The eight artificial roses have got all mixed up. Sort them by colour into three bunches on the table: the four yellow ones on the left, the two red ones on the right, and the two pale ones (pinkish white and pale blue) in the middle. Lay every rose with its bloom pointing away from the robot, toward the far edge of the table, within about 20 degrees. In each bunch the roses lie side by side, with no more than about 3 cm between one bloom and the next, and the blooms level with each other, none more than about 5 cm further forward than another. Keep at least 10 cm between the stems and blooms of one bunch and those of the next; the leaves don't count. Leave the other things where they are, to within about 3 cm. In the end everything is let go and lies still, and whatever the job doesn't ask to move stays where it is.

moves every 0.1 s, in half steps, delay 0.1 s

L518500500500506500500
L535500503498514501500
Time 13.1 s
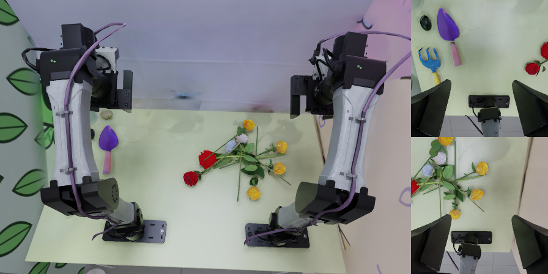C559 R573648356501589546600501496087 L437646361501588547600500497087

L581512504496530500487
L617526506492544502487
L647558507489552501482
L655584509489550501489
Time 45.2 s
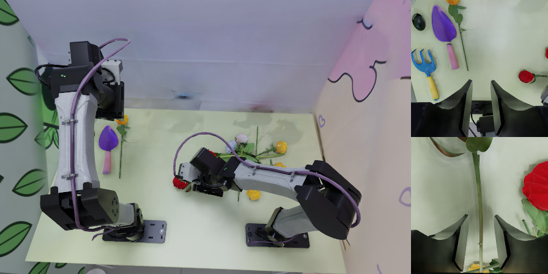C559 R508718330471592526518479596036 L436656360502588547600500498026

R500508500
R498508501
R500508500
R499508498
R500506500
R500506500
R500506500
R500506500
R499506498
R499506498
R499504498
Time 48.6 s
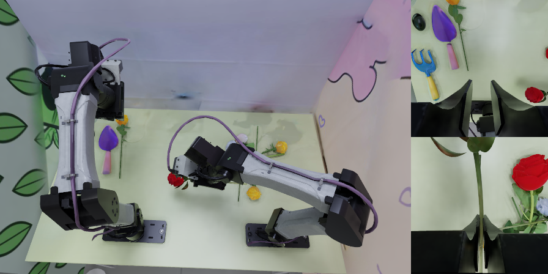C559 R506698325471593521515482597004 L436656360502588547600500498026

R503472501505504502498
R503472501505504502497
R503472501505504502497
R503472501505504502497
R503472501505504502497
R503474501505504502498
R504482500
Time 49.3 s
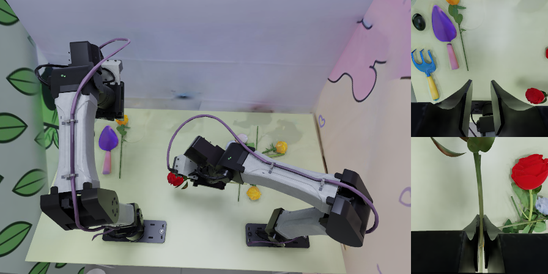C559 R506696325471593522516482597004 L436656360502588547600500498026

R505492502
R505498502
hold
hold
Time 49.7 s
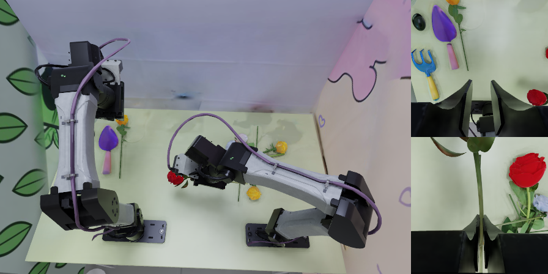C559 R506694325471593523517481597004 L436656360502588547600500498026

hold
hold
hold
hold
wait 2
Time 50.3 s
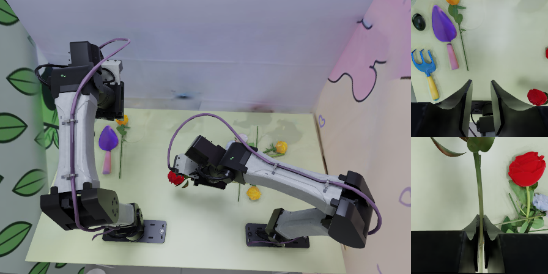C559 R507694325471593524517481597004 L436656360502588547600500498026

R517498507501506502498
R536498513501514502498
R581500527500536504497
R624510536500556504498
R657522540497576504497
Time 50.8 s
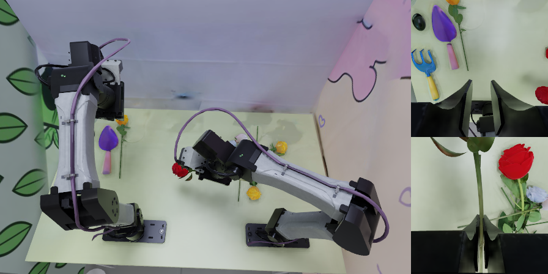C559 R513691329470590530529479593004 L436656360502588547600500498026

R666526537496586502497
R665526538496592502497
R663526539496594502498
R660526538497592504497
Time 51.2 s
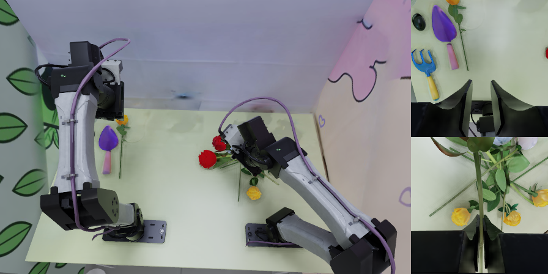C559 R540691338485588544572479566004 L436656360502588547600500498026

R657526540500588504498
R653524546502578504498
R652524558504570504498
R638524565509556504498
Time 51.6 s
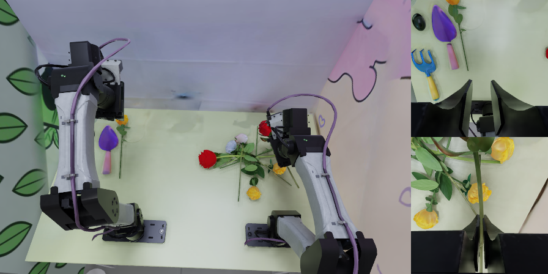C559 R568692343509589545596480520004 L436656360502588547600500498026

R624516572514542502498
R596532570520526499498
R575558565518516500498
R546592551513504500498
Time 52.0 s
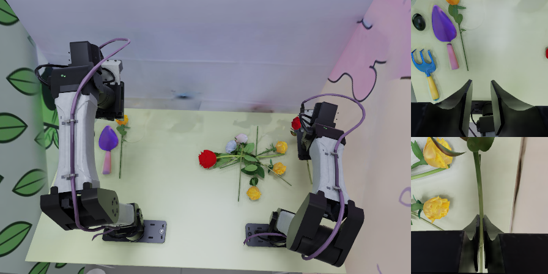C559 R588696349522588541597479491004 L436656360502588547600500498026

R524618535510498502498
R512616528508494503498
R513598529512492501498
R514566533513492500498
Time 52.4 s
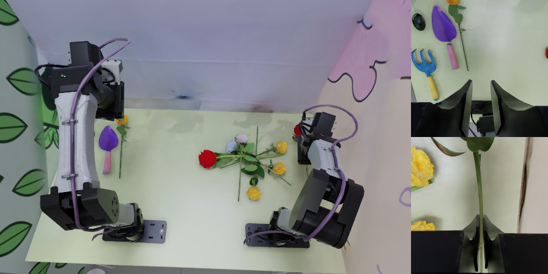C559 R592712350524589540597480487004 L436656360502588547600500498026

R514550531513492500498
R511532526510492502498
R507528519508492503498
R501526511504492503498
